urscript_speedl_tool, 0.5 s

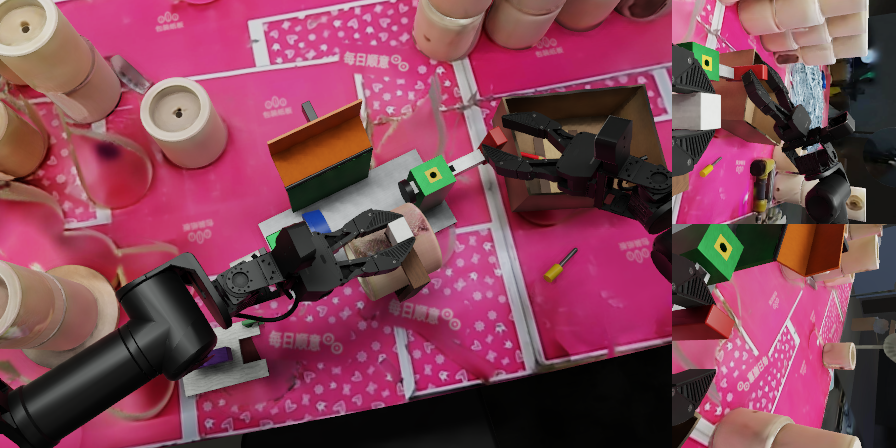R 267 853 367, -73 45 52, 59 2 81, 59. L 91 776 184, 85 32 41, 43 -1 -90, 32. Camera 1021, 0 97 25, 100 0 0

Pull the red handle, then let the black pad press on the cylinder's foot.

speedl(in_tool([0.000, 0.000, 0.000, 0.00, 0.00, 0.00]), a=5) # right
rq_move(126) # right
speedl(in_tool([-0.002, -0.086, -0.001, 0.00, 0.00, 0.00]), a=5) # left
rq_move(255) # left
